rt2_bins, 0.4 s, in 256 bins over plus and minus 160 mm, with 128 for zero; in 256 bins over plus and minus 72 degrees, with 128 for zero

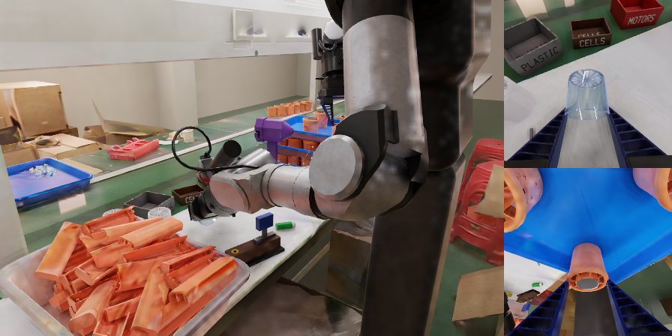R 248 -298 191, -23 24 -94, -72 -70 0, 53. L 378 196 25, 72 -35 -60, -44 -90 0, 55. Camera -192 761 439, 57 -75 -34, -80 -60 -1

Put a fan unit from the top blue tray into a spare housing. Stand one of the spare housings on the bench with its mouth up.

0 128 128 128 128 128 128 226 129 123 157 135 127 120 221
